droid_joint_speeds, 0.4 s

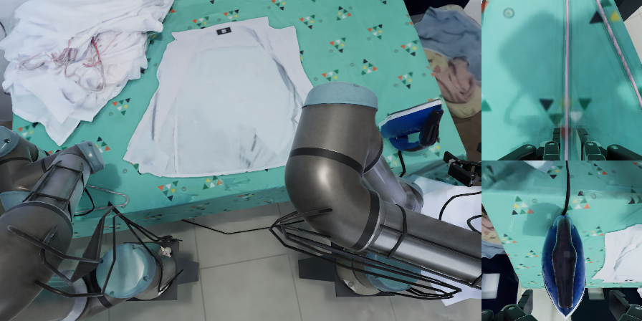R joints -19 -126 133 -60 -48 -136, 263 -498 247, 77 21 -59, -24 97 3, 88. L joints 114 -89 140 -140 -90 -50, 268 571 23, 0 0 -100, -96 28 0, 21. Camera -12 46 1013, 32 -1 -95, -2 -100 0

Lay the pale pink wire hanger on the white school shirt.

[0.00, 0.00, 0.00, 0.00, 0.00, 0.00, 0.00, 0.00, 0.03, 0.01, -0.03, 0.00, 0.00, 0.75]
